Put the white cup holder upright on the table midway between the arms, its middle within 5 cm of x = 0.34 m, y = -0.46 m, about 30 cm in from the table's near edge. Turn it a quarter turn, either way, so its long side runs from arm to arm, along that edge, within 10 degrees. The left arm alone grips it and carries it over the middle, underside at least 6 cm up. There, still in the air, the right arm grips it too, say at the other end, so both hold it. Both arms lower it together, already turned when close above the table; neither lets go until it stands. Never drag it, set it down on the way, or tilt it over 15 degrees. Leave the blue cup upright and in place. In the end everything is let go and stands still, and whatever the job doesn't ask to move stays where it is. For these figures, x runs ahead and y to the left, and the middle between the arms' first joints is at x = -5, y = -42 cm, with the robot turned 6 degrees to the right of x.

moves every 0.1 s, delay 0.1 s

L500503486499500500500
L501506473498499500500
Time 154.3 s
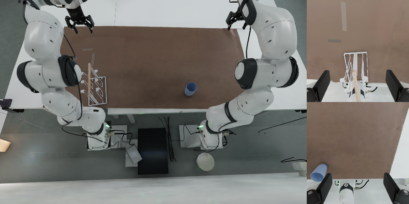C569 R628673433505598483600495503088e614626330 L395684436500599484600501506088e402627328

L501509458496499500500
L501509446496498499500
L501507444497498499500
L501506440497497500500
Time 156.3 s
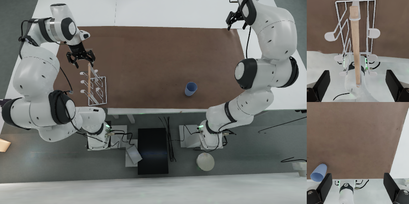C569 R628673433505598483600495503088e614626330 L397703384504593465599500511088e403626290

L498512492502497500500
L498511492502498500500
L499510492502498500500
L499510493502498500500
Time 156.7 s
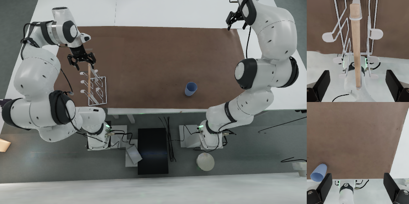C569 R628673433505598483600495503088e614626330 L397706383504593464599500511088e403626290

L499509493503498500500
L499506494503498500500
L499503495503498500500
L499501495503498500500
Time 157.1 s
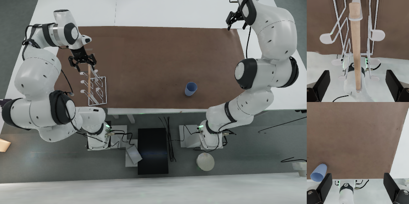C569 R628673433505598483600495503088e614626330 L397708383504593463599500511088e403626290

L499500496503498500500
L499500496503498500500
L499500496503498500500
L499500496503498500500
L499499496
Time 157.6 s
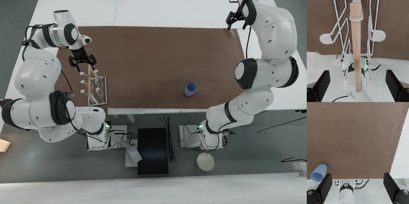C569 R628673433505598483600495503088e614626330 L396709382505593464599500512088e403626289

L499499497
hold
hold
hold
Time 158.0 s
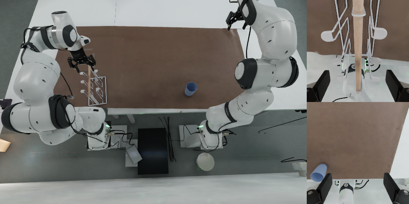C569 R628673433505598483600495503088e614626330 L396708381505594466599500513088e403627286

L501501502
L501501502
L501501502
L501501502
L501501502
L501500502
L501500502
L501510502499500500465
L501518502499500500465
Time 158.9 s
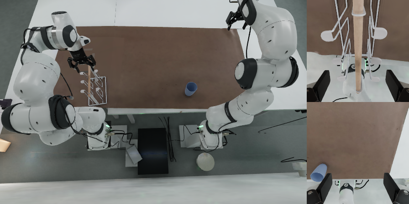C569 R628673433505598483600495503088e614626330 L396708381505594466599500513086e403627286

L501523502499500500467
L501519501499500500484
L501516500
L501513500
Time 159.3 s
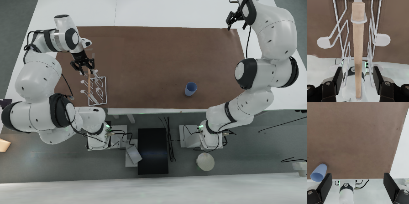C569 R628673433505598483600495503088e614626330 L396714382505594466599500513053e403627287

L501512500
L501512500
L501511500
L501508501
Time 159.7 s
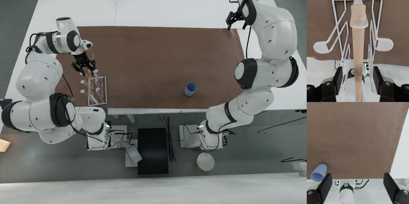C569 R628673433505598483600495503088e614626330 L396718381505594466599500513053e403627288

L501508501
L501509501
L501507501
L501505500
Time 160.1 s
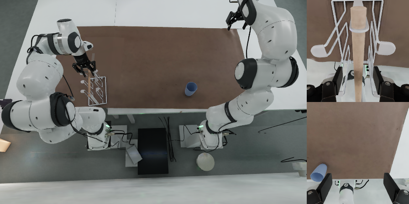C569 R628673433505598483600495503088e614626330 L396720381505594466599500513053e403626288

L501503501
L501502501
hold
hold
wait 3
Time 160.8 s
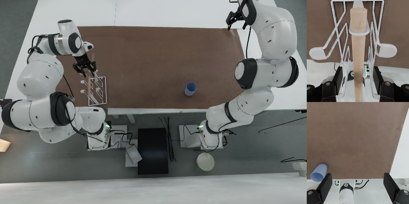C569 R628673433505598483600495503088e614626330 L396721382505594466599500514053e403626289

hold
hold
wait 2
L501499500500500500460
L501499500500500500460
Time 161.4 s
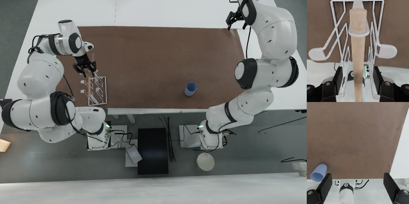C569 R628673433505598483600495503088e614626330 L396721382505594466599500513050e403626289

L501499500500500500460
L500499500500500500467
L500499500500500500484
L500499500500500500485
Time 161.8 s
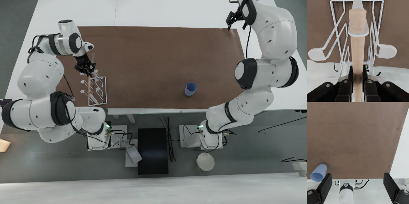C569 R628673433505598483600495503088e613626329 L396721382505594466599500513015e403626289

L500499500500500500485
L500499500500500500485
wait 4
R490500498501496501500 L500489500
R480501495502492502500 L500479500
R467502492503487504500 L500466500500498500490
R457502488504484505500 L501454499500495500490
R452503484505482506500 L506448499500490500490
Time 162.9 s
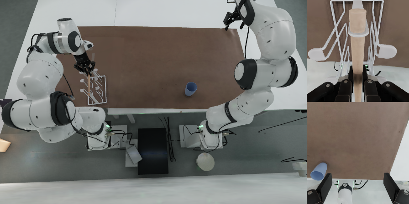C569 R622673433505599484599497512088e613626328 L397716383505594466599500515015e403626289

R450502481506482507500 L511447498500487500490
R450503480506481508500 L521453499500484499490
R451503479506481508500 L528459499500483500490
R452504480506481508500 L535469500500483500490
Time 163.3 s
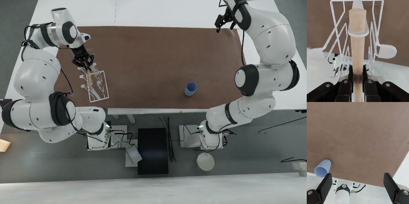C569 R607673430503599488595501530088e611624322 L402704385511594467596499529015e403626289

R452505480506482508500 L538476501500483500490
R452505481506482508500 L540482501499483500490
R452505481506481508500 L540487502499482500490
R452504481506481508500 L540490503499482500490
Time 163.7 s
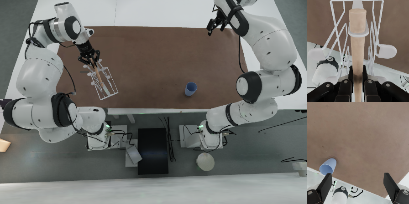C569 R593674426498600493588505548088e611624315 L415699387516594469589499546015e405626289

R452504481506481508500 L540492505500482500490
R452504481506482507500 L539493508500482500490
R453504481506482507500 L539494510501482500490
R453504482505481508500 L540494511501482500490
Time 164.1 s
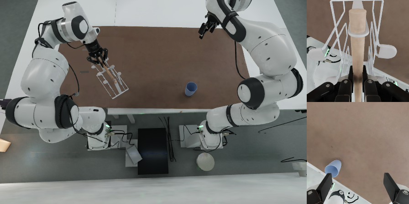C569 R579675423494600496577507563088e610623311 L429699388522593471579500561015e406626289

R453503482505481508500 L540495511501482500490
R453503482505481508500 L541495512500482499490
R453503483506482508500 L541495512500482499490
R453503482506482508500 L540496513500482499490
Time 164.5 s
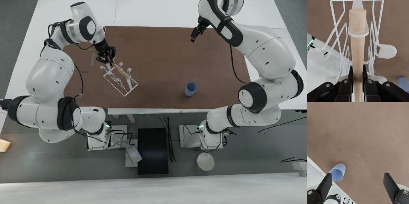C569 R564676419489599498563508577088e610623308 L442698391526593476567500574015e408627289

R454503482506482508500 L540496514500482499490
R454502482505482508500 L541496514500482499490
R454502482505481508500 L542496515500482499490
R454502482505481508500 L542496515500482499490
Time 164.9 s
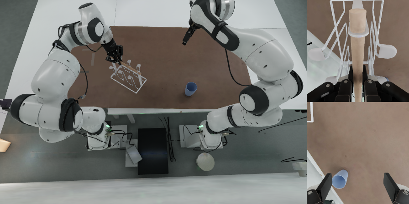C569 R550677416483599500547508588088e610623307 L455699393530593481552500585015e410627289

R454502483505481508500 L543495516500483499490
R454503484505482507500 L543495516500483499490
R454504485505482507500 L543495516500483499490
R453506486505482508500 L543495516500482499490
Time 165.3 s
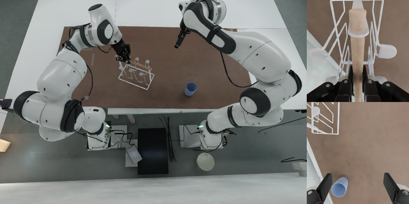C569 R536677411478598501529506595088e610623307 L468699396533594487537500593015e412627290

R452509487504482508500 L543494517500482499490
R453513488504482508500 L543494517500482498490
R453515489504481508500 L544494517500482498490
R460523491504482507500 L543494518499483498490
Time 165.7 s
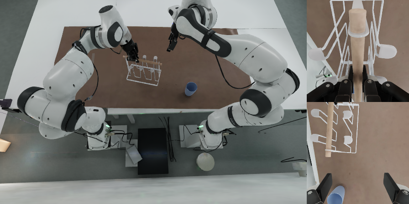C569 R522680407472596500511503599088e609623308 L482699399534594493519500598015e414626293

R468528493503483507500 L541494518499483498490
R480523495502488506500 L529494516500488498490
R489524497501493504500 L523493515500490498490
R495523498501497503500 L518493514500492498490
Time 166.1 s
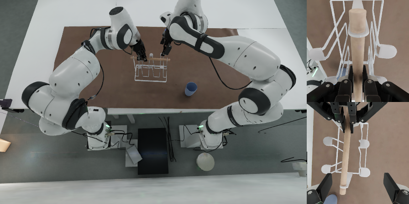C569 R515687406469595498497501600088e608623310 L492699401535594498505501600015e415626296

R497522498501498503500 L516493514500493498490
R497516497500499503500 L512493512501495498490
R497514497500499503465 L509494511501496499490
R496512497500500503465 L506494511501497499490
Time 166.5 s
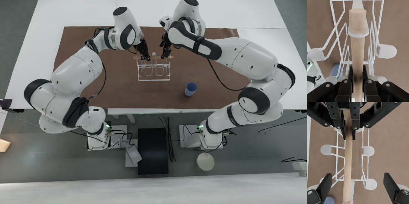C569 R515693406469595498496500600086e607623310 L497699402536593499499501600015e416626298

R496512497500500503467 L505494510501497499490
R496512497500499503483 L504494510
R496512497500499503500 L504494510
R496509498500499503500 L503494510
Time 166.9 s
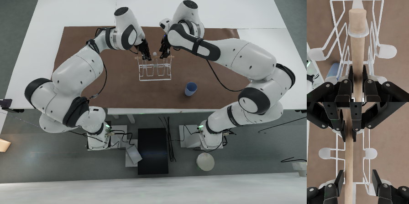C569 R515696406469595498496500600053e607623310 L498699402536593499497502600015e416626298

R496509498500500503500 L502494510
R496509498 L501494510
R496507498 L500494510
R496505498 L500495508
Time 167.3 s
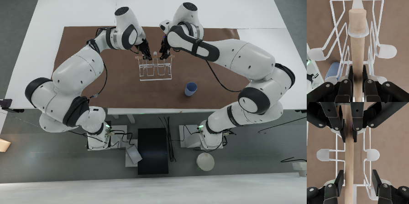C569 R515698406468595498496500600053e607623310 L498698403537593500497501600015e416626299

R495502498500499503500 L499497506
R495501498501499503500 L500499503
R497501498
R499501499
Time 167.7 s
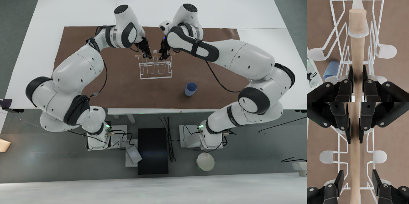C569 R514699406467594499495500600053e607623310 L499697405537593501496501600015e417626300

R500500498
R501498499
R501498499
R502498499 L498500500
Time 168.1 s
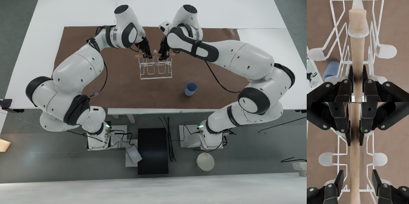C569 R514699406466594499495500600053e607623310 L499697405537593501496501600015e417626300

R502498499 L498500500
R502498499 L498500500
R502498499
R502499499
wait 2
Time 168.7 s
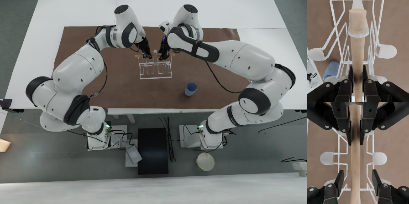C569 R514699406466594499495499600053e608623310 L499697405537593501497501600015e417626300

hold
hold
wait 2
R500500500499500500460
R500500500499500500460
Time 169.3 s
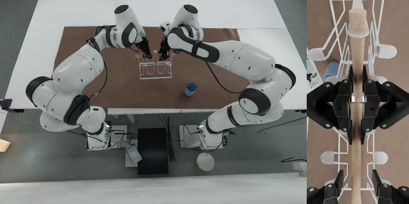C569 R514699405466594499495499600050e608623309 L498697405537593501497501600015e417626300

R500500500499500500460
R500500500499500500466
R500500501500500500481
R500500502500500500485 L499500498
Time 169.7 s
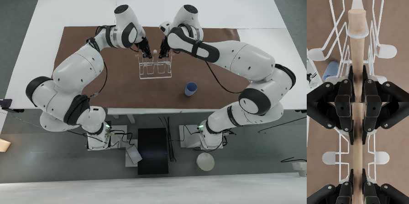C569 R514699405466594499495500600015e608623310 L498697405537593501496500600015e417626300

R500500501500500500485 L499500498
R500500501500500500485 L499500498
L499500498
L499500498
L499500498
L499500498
R500514501 L499514498
R500528501 L499528498
R501541502 L499541498
R501549503 L500549499
R502540503 L501541500
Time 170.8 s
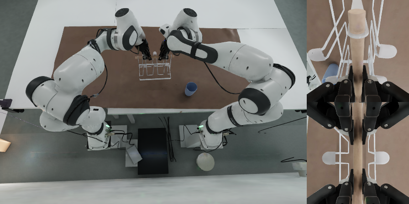C569 R514706405465594498495500600015e607623310 L498704405536593502496500600015e417626300

R503536503 L502537500
R503530504 L502532501
R503528504 L502529500
R503526503 L502527500
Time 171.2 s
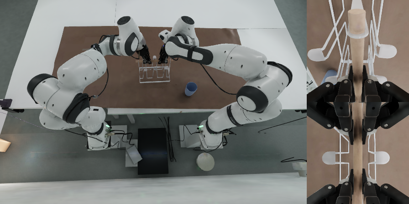C569 R514715405465594498495500600015e606624313 L498713405536593501496500600015e417626303

R503523503 L502524499
R503520503 L502521499
R503518503 L501519499
R503516502 L501517499
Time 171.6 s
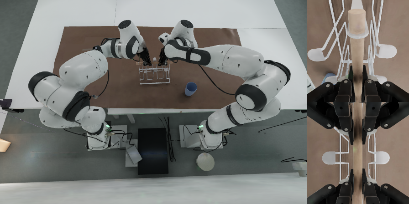C569 R514720405465594498495501600015e605624314 L498718405536593501496500600015e417626304

R503515502 L501517499
R503516503 L501517499
R503515503 L501516500
R502513503 L501514500
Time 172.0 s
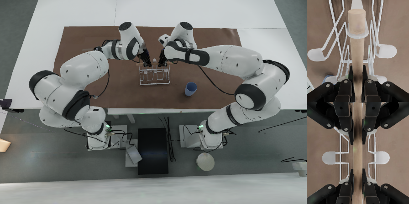C569 R514722405465594498495501600015e605624315 L498720405536593501497500600015e417626305

R502510503 L501511500
R502508502 L501509499
R502507502 L501508499
R502507502 L501508499
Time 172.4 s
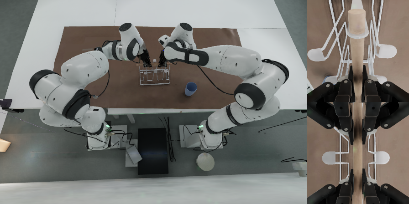C569 R514723405465594498495501600015e604624315 L498721405536593501497500600015e417626306

R502506502 L501507499
R502504502 L500506499
R502504502 L500505499
R502504502 L500505499
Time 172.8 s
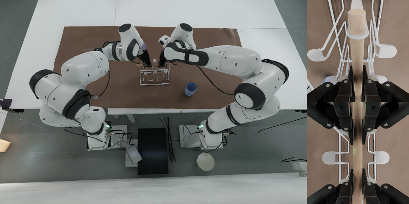C569 R514724405465594498496500600015e604624315 L498722405537593501497500600015e417626306

R502504501 L500505498
R502504501 L500505498
R502504501 L500505498
R502504501 L500505498
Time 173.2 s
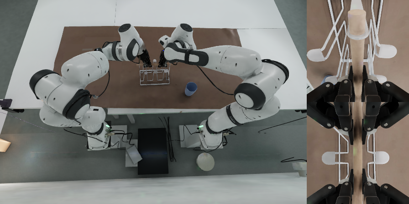C569 R514724405465594499496500600015e604624315 L498722406537593502496500600015e417626306

R502503500 L500505498
R502503500 L500505497
R502503500 L500505497
R502503500 L500505497
R502503500500500499538 L500505497499500501538
R502503500500500499538 L500505497499500501538
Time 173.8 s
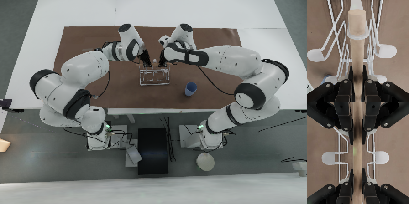C569 R514724405465594499496500600015e604624315 L498722406537593502496500600015e417626306

R502503500500500499538 L500505497499500501538
R498500499500499499526 L501500501500499500526
R494495498500499499513 L503493506501499499512
R493493498 L503491506
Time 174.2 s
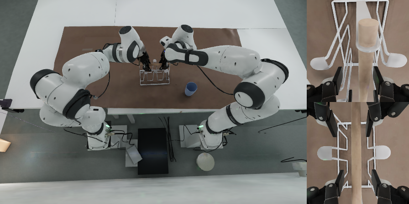C569 R516727406466594498496500600053e604624316 L497725404536593500497501600053e417626306

R493492499 L503492505
R495493499 L503493503
R497495499 L502495502
R500498498 L501497501
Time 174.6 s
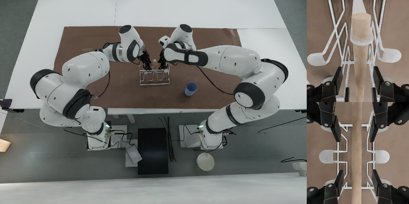C569 R514725406466594499495499600052e604624316 L498723405537593501497500600053e417626306

hold
hold
hold
R502489500 L498490498
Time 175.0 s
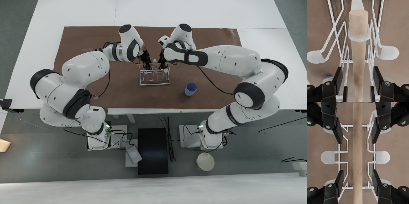C569 R514725405466594498495500600052e604624316 L498723405537593502496500600053e417626306

R503478501 L497479498
R506461501500500500535 L494461497499500501535
R510447502501500501535 L491447496500500501535
R521441502501500501534 L481440494501500502533
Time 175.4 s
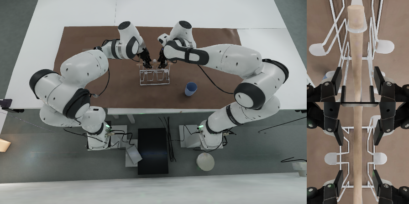C569 R514718406467594497495501600067e605624314 L499716406539592499496503600069e417626305

R531440502501501501521 L471440492502500502519
R538453502501501500508 L462452489503500503506
R539467502 L460466488503500503500
R535479502 L463479488503501503500
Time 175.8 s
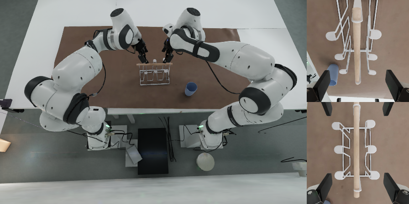C569 R522702407467594498497501600088e609623309 L491700406539592500495503600088e416626299

R529487501 L468487489503501502500
R525491501 L471493489502502502500
R521493500501497501500 L474497489502502502500
R518494500502497501500 L478498489502502502500
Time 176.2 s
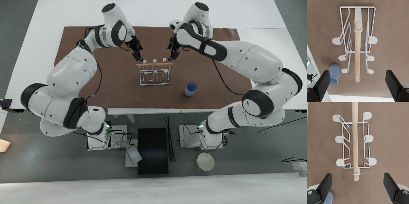C569 R529698408467594498498502600088e611623306 L484696405539592500494503600088e415626294

R516495499502497501500 L480498489503502502500
R515495498502497501500 L481498489503502502500
R515495498502497501500 L481498489503502502500
R516495498502498501500 L481498489502502502500
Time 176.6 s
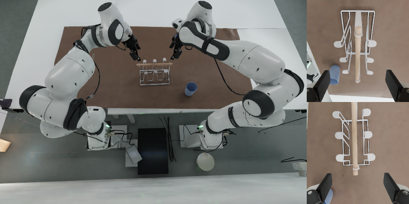C569 R532697408467594498497501600088e612623305 L481695405539592500494502600088e414626293

R515496498 L483499489502502502500
R512497497501498501500 L486500490502502502500
R509498496501497501500 L488501490503502502500
R507499496501497501500 L490502490503502502500
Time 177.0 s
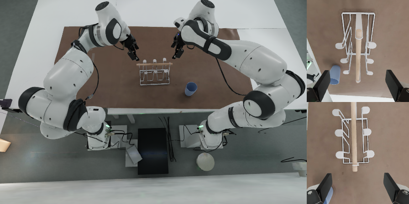C569 R534696409467594498498501600088e612623304 L480694405539592500494503600088e414627292

R506500497502497501500 L490502490503502502500
R506499497502497501500 L490502490503502502500
R506500497 L491502492502502502500
R504500497 L493501494
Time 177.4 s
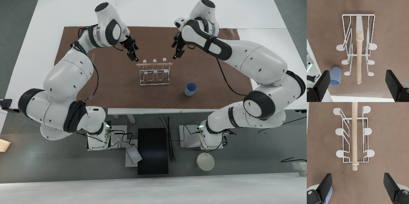C569 R535696409467594498496500600088e613623303 L478694403538593500496501600088e414627290

R502501497 L496500497
R500501498
hold
R498500501 L501500502
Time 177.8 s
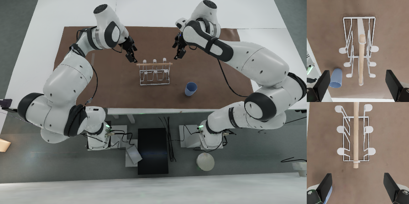C569 R536696408467594499495500600088e613624302 L477694402537593502496500600088e414628287

R497500501 L501501502
R497500502 L501500502
R497500502 L501500502
R497500502 L502500502
R497500502 L502500502
R497500501 L502500502
R497500501 L502500502
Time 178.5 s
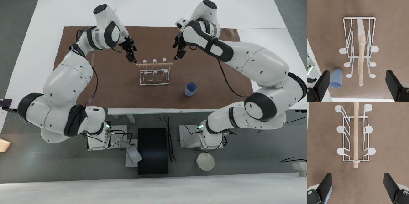C569 R536696408467594499495499600088e613624302 L477694402537593501496500600088e414628287

R498500500 L502500502
L502500502
L502500502
L502500502
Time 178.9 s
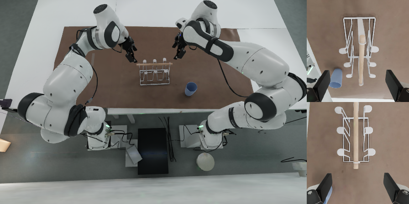C569 R536696408466594499495500600088e613624302 L477695402537593501496500600088e414628288

L502500502
hold
hold
hold
